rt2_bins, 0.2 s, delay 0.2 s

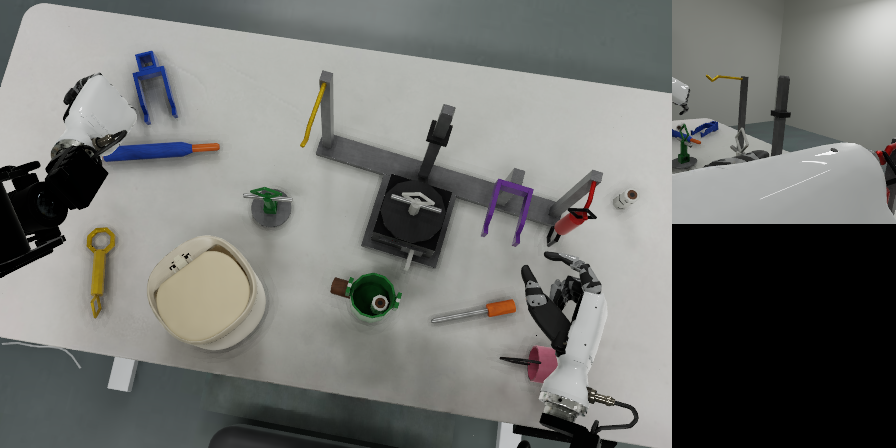R 383 -242 169, 73 66 14, 66 -75 10, 25, tips -42 131 183, -42 175 195, -48 131 147, -67 136 137, -87 143 130. L 499 381 79, 17 44 -88, 88 -46 -6, 37, tips 17 106 196, 16 176 199, 28 130 154, 49 134 149, 71 139 144. Camera 182 -23 967, 25 4 -97, 16 -99 0

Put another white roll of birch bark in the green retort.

0 131 102 135 130 124 119 169 128 128 128 128 128 128 128 128 128 128 128 128 128 128 128 132 132 123 135 125 122 143 128 128 128 128 128 128 128 128 128 128 128 128 128 128 128
